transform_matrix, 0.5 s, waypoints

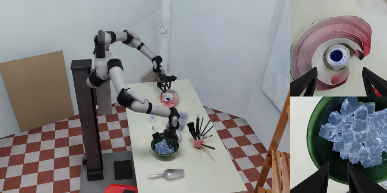R 367 -406 91, -1 -1 -100, -7 100 -1, 26. L 456 161 126, 28 -25 -93, -66 -75 0, 66. Camera 63 -1591 1285, 11 82 -56, 99 -13 0
right matrix: -0.997 -0.074 -0.012 0.367 -0.074 0.997 -0.007 -0.406 0.013 -0.006 -1.000 0.091; gripper: 0.026
left matrix: 0.694 -0.663 0.282 0.456 -0.615 -0.749 -0.248 0.161 0.375 -0.001 -0.927 0.126; gripper: 0.066

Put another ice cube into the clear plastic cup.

right matrix: -0.997 -0.077 -0.007 0.365 -0.077 0.997 -0.003 -0.407 0.007 -0.002 -1.000 0.057; gripper: 0.027
left matrix: 0.693 -0.663 0.282 0.457 -0.615 -0.748 -0.249 0.161 0.376 -0.001 -0.927 0.126
